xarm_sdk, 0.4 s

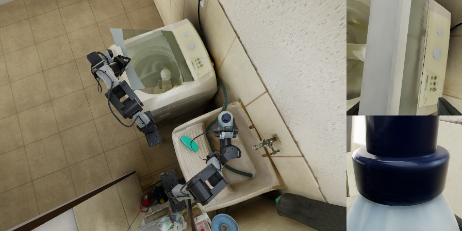R 395 60 328, 43 90 -1, 88 -41 25, 75. L 16 567 320, 64 43 -63, 66 12 75, 55. Camera 80 9 1233, 8 19 -98, 93 -37 0
right.set_servo_cartesian([395.3, 60.2, 327.7, 91.5, -75.4, 153.2])
right.set_gripper_position(649)
left.set_servo_cartesian([16.3, 566.9, 319.8, 130.4, -11.8, 113.9])
left.set_gripper_position(476)

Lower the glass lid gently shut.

right.set_servo_cartesian([395.4, 60.2, 327.7, 91.4, -75.5, 153.4])
right.set_gripper_position(347)
left.set_servo_cartesian([12.2, 560.3, 303.5, 119.6, -12.2, 111.4])
left.set_gripper_position(463)
